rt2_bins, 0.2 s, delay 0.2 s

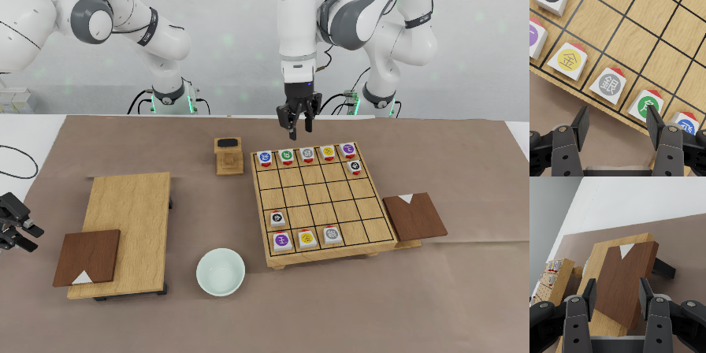R 729 -540 190, 39 83 -40, 36 -54 -76, 45. L 409 56 192, 33 11 -94, 61 -78 13, 57. Camera 1052 -54 873, -59 1 -81, 0 100 2

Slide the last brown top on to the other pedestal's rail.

0 128 123 122 145 137 124 126 118 112 128 135 116 118 86
